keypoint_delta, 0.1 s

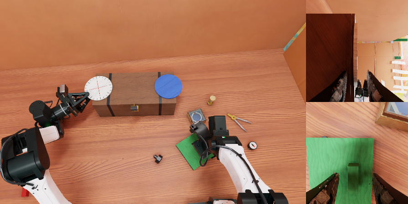R 192 864 212, -15 96 24, 83 -1 55, 46. L -289 768 395, 82 0 57, 0 -100 0, 33. Camera 909, -1 90 43, 100 1 0

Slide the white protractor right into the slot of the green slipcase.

R497516496506501496499502490 L502502502495496508496505507
